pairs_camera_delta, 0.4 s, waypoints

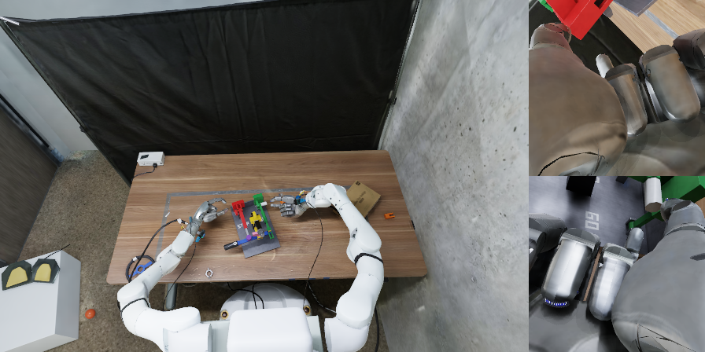R 39 132 1460, -99 2 10, -9 -64 -77, 28, tips -42 -145 232, -39 -182 233, -13 -144 130, 6 -146 130, 25 -150 123. L -185 145 1438, 94 -8 34, -31 -65 69, 36, tips -38 140 236, -37 183 235, -12 143 138, 9 144 134, 28 149 125. Camera 1391, -2 -56 -83

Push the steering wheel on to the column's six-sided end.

R: position x=+31 y=-4 z=+0 rotation rx=+21.6 ry=+4.9 rz=-4.8 grip=+3 index index_x=+0 index_y=+0 index_z=+0 | L: position x=-86 y=-15 z=-132 rotation rx=-8.4 ry=-3.1 rz=+3.9 grip=+3 thumb thumb_x=+0 thumb_y=+0 thumb_z=+0 index index_x=+0 index_y=+0 index_z=+0 ring ring_x=+0 ring_y=+0 ring_z=+0 little little_x=+0 little_y=+0 little_z=+0
